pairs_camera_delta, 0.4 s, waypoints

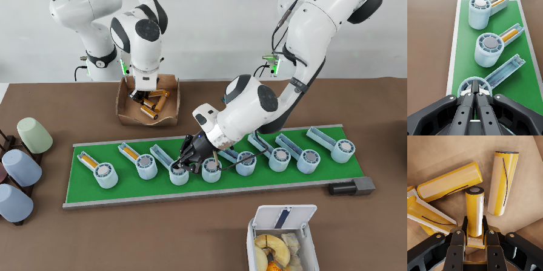R -224 -134 1161, -20 47 86, -61 63 -48, 21. L -77 87 907, -65 51 56, -12 -80 59, 0. Camera 880, 2 -59 -80

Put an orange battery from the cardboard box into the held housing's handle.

R: position x=+1 y=-40 z=-57 rotation rx=+0.0 ry=+0.5 rz=-0.2 grip=-21 | L: position x=+3 y=+3 z=+10 rotation rx=+0.2 ry=+0.4 rz=-0.2 grip=-1
